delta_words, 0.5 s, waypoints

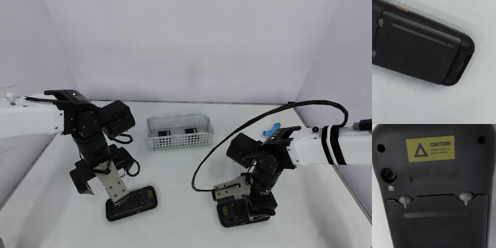R 192 543 269, -4 100 -4, -8 4 100, 69. L -202 468 300, 1 100 1, -77 1 -64, 94. Camera 589, 1 65 76, 100 -2 0

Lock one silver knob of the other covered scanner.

R left 31 up 37 near 13 tipaway 1 cw 13 tipright 1 open 1 L left 13 up 6 near 3 tipaway 0 open 1
